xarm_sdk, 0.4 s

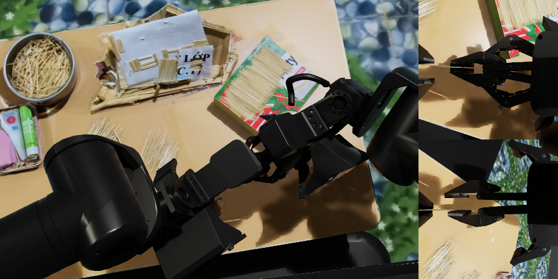R 265 -30 87, -28 77 -57, 94 35 0, 0. L 239 15 96, 16 -35 -93, -91 -42 0, 16. Camera 154 28 1013, 19 -3 -98, -16 -99 0
right.set_servo_cartesian([265.2, -30.0, 86.8, 179.7, -55.2, 110.6])
right.set_gripper_position(0)
left.set_servo_cartesian([239.3, 15.5, 96.1, 179.9, -22.3, -65.4])
left.set_gripper_position(129)

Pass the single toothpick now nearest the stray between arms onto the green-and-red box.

right.set_servo_cartesian([302.1, -78.8, 88.0, 180.1, -54.9, 98.0])
left.set_servo_cartesian([229.6, 35.7, 115.5, 179.9, -22.0, -65.3])
left.set_gripper_position(365)
